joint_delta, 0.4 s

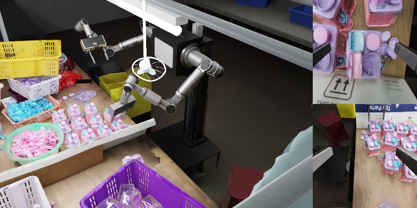R joints 160 -71 -72 -67 65 142 -61, 494 -292 366, -1 77 -64, 100 2 0, 92. L joints -127 -103 121 -87 -28 104 34, 564 92 145, 7 -41 -91, -98 -18 1, 91. Torso joints 601. Base. Camera 1147 1494 1278, -43 -70 -56, -85 52 0

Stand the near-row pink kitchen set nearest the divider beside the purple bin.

R500500500500500500500501 L528506511524512450523501 B500500500
